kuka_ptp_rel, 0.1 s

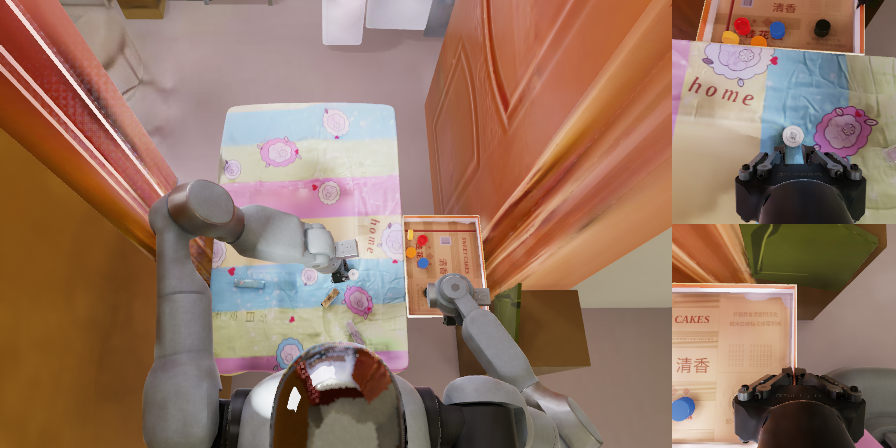R joints -74 48 4 106 118 30 83, 272 -334 -21, 0 -18 -98, -100 1 0, 3. L joints -20 -81 111 -87 -87 21 2, 381 -50 18, 3 -31 -95, -100 -9 0, 23. Camera 14 11 1418, 35 -2 -94, -1 -100 2

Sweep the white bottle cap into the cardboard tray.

R: PTP_REL {A1 0.09, A2 -0.19, A3 -0.17, A4 0.02, A5 0.21, A6 -0.01, A7 -0.05}
R: GRIP(0.0)
L: PTP_REL {A1 1.13, A2 -0.79, A3 -0.80, A4 1.21, A5 0.44, A6 -1.55, A7 -0.06}
L: GRIP(22.0)
